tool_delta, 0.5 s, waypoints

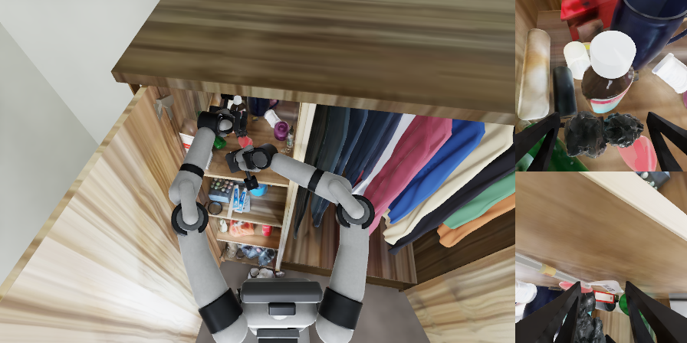R -76 843 597, -13 77 63, -93 12 -34, 46. L -104 766 727, 19 66 72, 97 0 -25, 89. Camera 860, -1 84 54, 100 2 0

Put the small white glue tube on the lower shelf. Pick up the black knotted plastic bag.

R500502498499500500496 L499499501501500500495
